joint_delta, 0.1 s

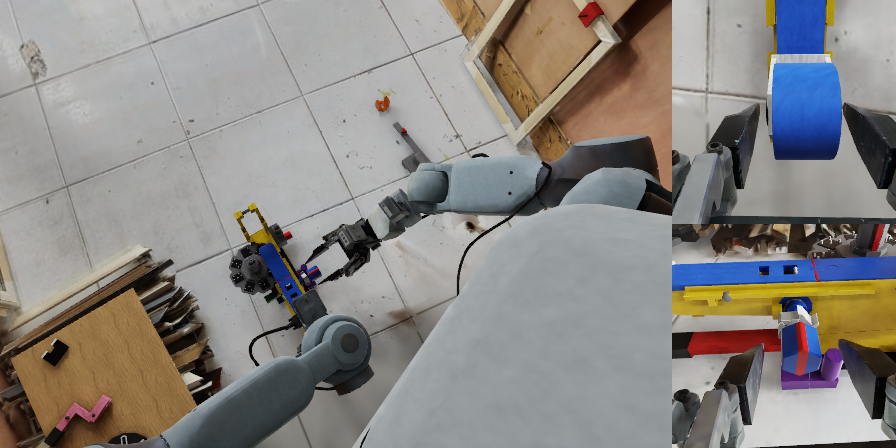R joints -66 49 -9 65 18 31 -39, 320 -148 69, 35 82 -45, 92 -38 3, 51. L joints 8 -74 87 -105 -122 2 -70, 219 -37 116, 16 -6 -99, -38 -93 -1, 54. Camera 124 44 1181, 19 -26 -95, -80 -60 0

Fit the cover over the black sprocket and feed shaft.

R499497500501498503499501 L486508492463492494475501
